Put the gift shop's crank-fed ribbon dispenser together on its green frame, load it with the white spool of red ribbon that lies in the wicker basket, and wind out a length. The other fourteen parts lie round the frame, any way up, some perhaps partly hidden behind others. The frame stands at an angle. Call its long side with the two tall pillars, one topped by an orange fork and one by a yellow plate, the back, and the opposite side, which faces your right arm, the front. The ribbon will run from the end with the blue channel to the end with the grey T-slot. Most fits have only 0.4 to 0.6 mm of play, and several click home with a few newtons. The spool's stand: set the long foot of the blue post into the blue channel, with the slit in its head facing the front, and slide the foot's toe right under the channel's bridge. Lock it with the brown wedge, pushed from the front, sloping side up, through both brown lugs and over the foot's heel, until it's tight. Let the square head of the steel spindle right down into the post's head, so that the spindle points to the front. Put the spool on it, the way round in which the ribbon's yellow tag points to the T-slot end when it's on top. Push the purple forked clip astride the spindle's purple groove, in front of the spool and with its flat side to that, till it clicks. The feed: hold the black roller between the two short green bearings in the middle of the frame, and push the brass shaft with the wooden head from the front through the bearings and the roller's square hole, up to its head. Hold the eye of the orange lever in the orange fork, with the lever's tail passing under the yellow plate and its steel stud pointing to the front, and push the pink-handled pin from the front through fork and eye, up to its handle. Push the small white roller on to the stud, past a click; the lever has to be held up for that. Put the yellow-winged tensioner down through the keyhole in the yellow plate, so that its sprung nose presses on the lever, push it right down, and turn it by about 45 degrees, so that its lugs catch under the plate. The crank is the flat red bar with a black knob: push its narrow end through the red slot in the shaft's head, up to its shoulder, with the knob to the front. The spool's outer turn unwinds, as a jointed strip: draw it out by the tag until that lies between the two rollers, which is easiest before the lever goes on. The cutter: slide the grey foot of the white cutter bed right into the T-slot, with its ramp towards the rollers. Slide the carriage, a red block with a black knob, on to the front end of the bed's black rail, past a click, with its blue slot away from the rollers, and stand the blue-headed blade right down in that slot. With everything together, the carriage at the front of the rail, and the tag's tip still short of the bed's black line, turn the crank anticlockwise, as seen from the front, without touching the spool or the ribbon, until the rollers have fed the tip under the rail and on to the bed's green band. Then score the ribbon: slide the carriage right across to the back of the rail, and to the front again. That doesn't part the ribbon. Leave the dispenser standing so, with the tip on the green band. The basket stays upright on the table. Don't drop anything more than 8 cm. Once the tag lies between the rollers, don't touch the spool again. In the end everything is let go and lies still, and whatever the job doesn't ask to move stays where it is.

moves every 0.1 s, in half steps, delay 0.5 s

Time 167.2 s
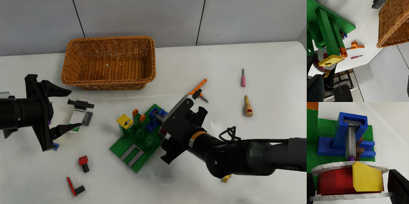C559 R513655324459566562561469573068 L454627319559568545467470589076

hold
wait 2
R496500504
R491500507
R489500507
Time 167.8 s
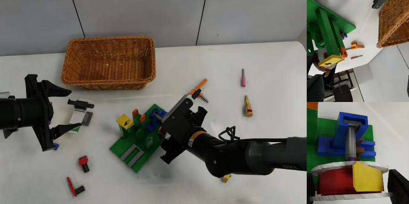C559 R513655324459567562561469573068 L454627319559568545467470589076

R489500509
R491500509
R493500507
R491500507
R489500509
R491500509
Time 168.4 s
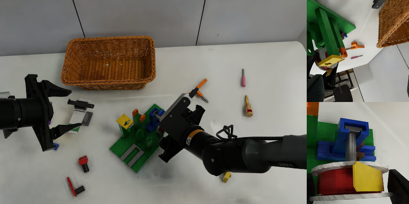C559 R511655325459566563560468573068 L454627319559568545467470589076

R491500509
R489500509
R491500507
R491500507
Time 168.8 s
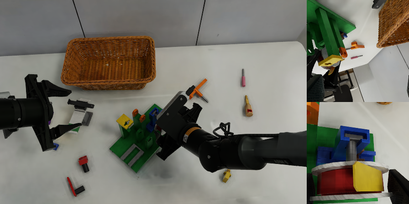C559 R510655327459566562560468574068 L454627319559568545467470589076

R489500509
R489500507
R491500507
R491500507
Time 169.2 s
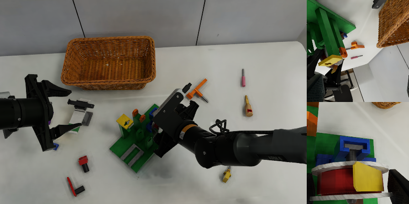C559 R508655328459566562559468574068 L454627319559568545467470589076

R496500504
hold
hold
hold
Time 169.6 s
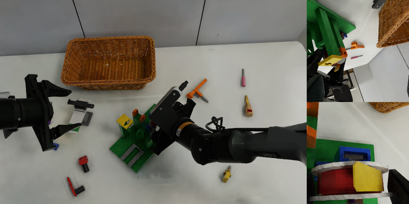C559 R506655330459566562560468574068 L454627319559568545467470589076

R498500502500502502514
R498500502500502502508
R498500502500502502505
hold
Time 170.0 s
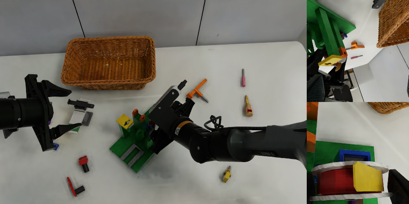C559 R506655330459567562560468574068 L454627319559568545467470589076

hold
R502502498
hold
R509494489500500498500 L492510503505512510485
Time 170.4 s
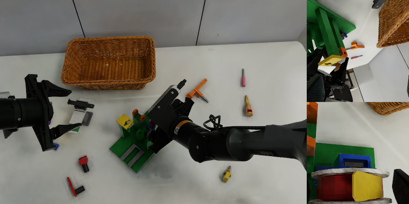C559 R505655331459566562560468573077 L454627319559568545467470589076

R514486479500496498500 L481518507511524519485
R520478472 L473524508514534527478
R519470467 L471526512516538529485
R517458467496494506500 L473526508514542529481
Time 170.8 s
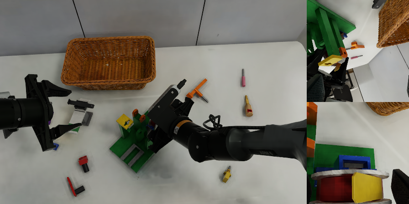C559 R505655331459566563560468573075 L454627319559568545467470589076

R517446467491494511500 L475526506514542529488
R517434461489490517500 L477522506512538525494
R521428458488490521500 L479520506510534523500
R522430456488488521500 L482518505509530519500
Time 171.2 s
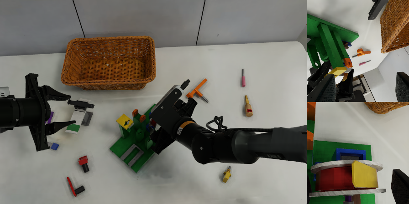C559 R507653329459566563561468573075 L451630320556571542481461590051

R528432450488488519500 L484516505509528519500
R534436447489488515500 L484516505509528519500
R538442447489488513500 L483516507509528519500
R545450443489488509500 L481518507509528519500
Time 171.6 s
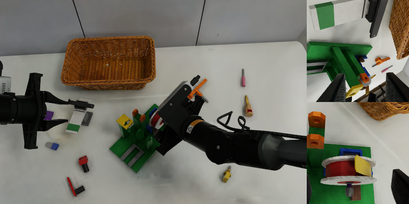C559 R509643325452564560561475575075 L446634322552577537507453588036

R551456440491488507500 L479518508509528519500
R555462436492490505500 L479518510509528519500
R538480453494492502500 L475520512510532523500
R520496472496494500500 L473522512514536527500
